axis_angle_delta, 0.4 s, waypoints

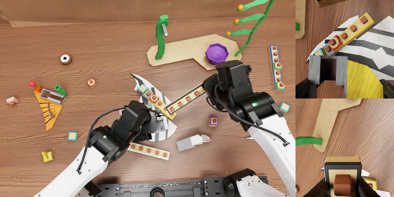R 321 -170 226, 60 9 -80, -67 -50 -56, 31. L 244 47 159, 50 -36 -79, -87 -17 -47, 74. Camera 44 46 888, 34 -2 -94, -6 -100 0

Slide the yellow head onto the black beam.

right position: 0.3 0.0 -1.8; rotation: 0.56 0.52 -0.65 19.3; gripper: 0.0
left position: 0.9 -0.8 1.8; rotation: -0.56 -0.50 0.66 3.6; gripper: 3.2
